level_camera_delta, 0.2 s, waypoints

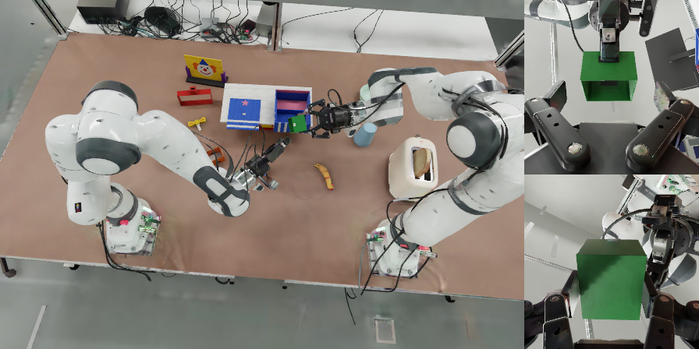R 153 878 584, -98 0 -21, 18 52 -84, 54. L 102 901 537, 71 -27 65, -11 87 48, 85. Camera 1190, 2 92 40, 100 -2 0

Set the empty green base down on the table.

R502498503498503501460 L503496505501499498501
